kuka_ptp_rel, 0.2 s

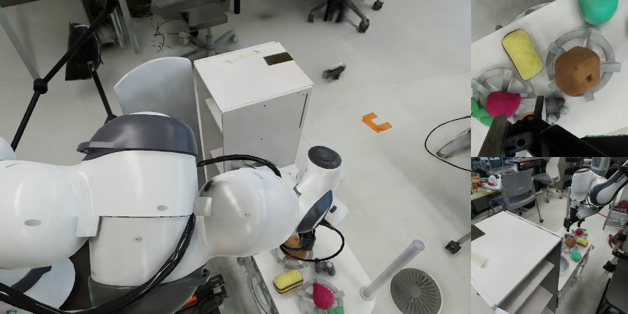R joints -38 65 36 -97 -59 141 51, 621 -25 166, -1 1 -100, 32 95 0, 89. Camera 312 -354 1029, 21 58 -78, 94 -34 0

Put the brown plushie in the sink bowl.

PTP_REL {A1 -0.22, A2 0.12, A3 0.24, A4 -0.02, A5 -0.38, A6 -0.14, A7 0.18}
GRIP(88.3)
